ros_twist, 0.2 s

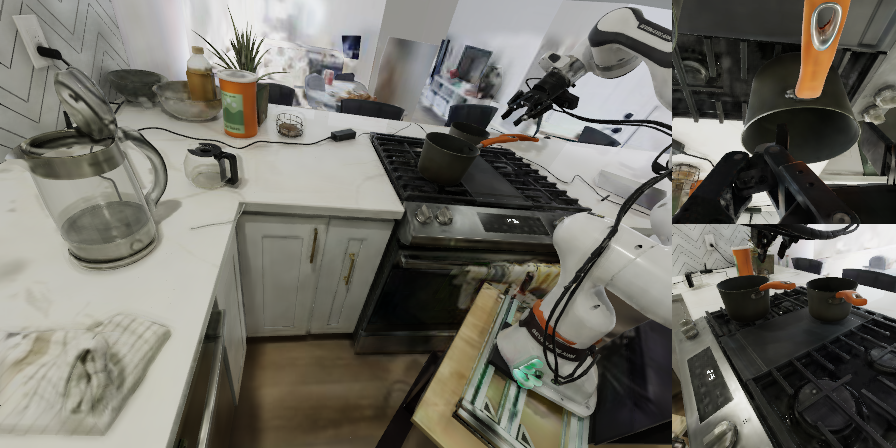R 491 372 258, -48 33 -81, -57 -82 0, 58. Camera -642 217 467, 64 45 -62, 66 -74 15

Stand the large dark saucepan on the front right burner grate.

twist: {linear: {x: -0.026, y: 0.019, z: -0.062}, angular: {x: 0.10, y: 0.14, z: 0.01}}
gripper: {position: 0.057}
